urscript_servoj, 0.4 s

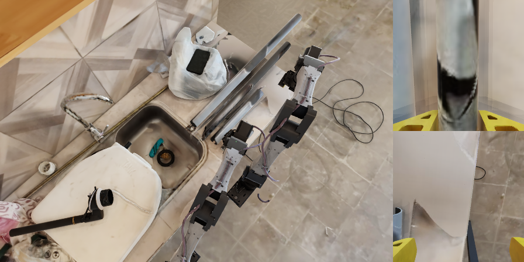R joints -73 114 102 -65 3 9, 119 -649 148, 2 -23 -97, -99 -13 1, 66. L joints -75 148 127 -45 -9 21, 177 -332 20, 26 -34 -91, -96 2 -28, 25. Camera 69 30 1071, 23 -25 -94, -74 -67 0
servoj([-1.2772, 1.9915, 1.7887, -1.1398, 0.0496, 0.1528]) # right
rq_move(77) # right
servoj([-1.3088, 2.5841, 2.2116, -0.7896, -0.1589, 0.3579]) # left
rq_move(188) # left

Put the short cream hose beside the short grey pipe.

rq_move(75) # right
servoj([-1.3087, 2.5770, 2.2175, -0.8031, -0.1592, 0.3516]) # left
rq_move(147) # left
